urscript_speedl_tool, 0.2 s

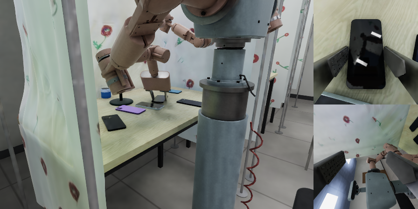R -63 -164 1048, -44 0 -90, 16 98 -8, 82. L 17 298 1060, 15 83 54, 97 -1 -26, 69. Camera 315, 0 30 95, 100 0 0

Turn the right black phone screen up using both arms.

speedl(in_tool([0.000, 0.000, 0.000, 0.00, 0.00, 0.00]), a=5) # right
rq_move(0) # right
speedl(in_tool([-0.002, 0.000, -0.008, 0.02, -0.06, -0.01]), a=5) # left
rq_move(167) # left
